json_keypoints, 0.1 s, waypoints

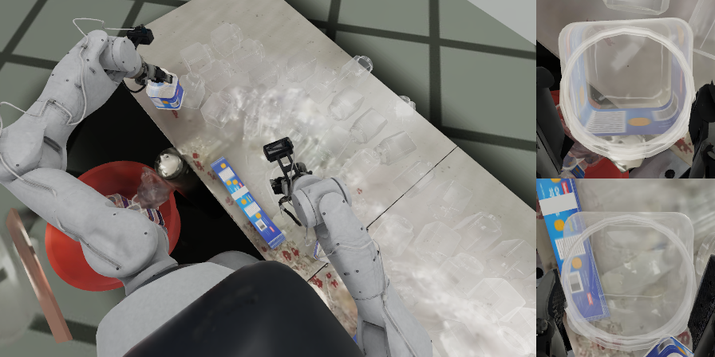R 371 211 287, 15 56 -82, 96 -27 0, 83. L 274 756 268, 34 31 -89, 69 -72 1, 79. Camera 169 42 997, 21 26 -94, 77 -64 0
{"right": {"points": [353.1, 144.1, 384.8, 321.7, 224.5, 286.7, 421.2, 197.1, 286.7]}, "left": {"points": [233.1, 719.0, 375.1, 307.9, 720.1, 269.0, 239.6, 791.9, 267.8]}}

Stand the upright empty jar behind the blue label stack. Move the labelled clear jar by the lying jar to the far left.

{"right": {"points": [364.7, 207.2, 379.5, 347.6, 281.5, 280.8, 414.0, 265.6, 280.9]}, "left": {"points": [223.5, 775.9, 372.8, 282.8, 800.4, 265.9, 227.1, 839.5, 265.5]}}
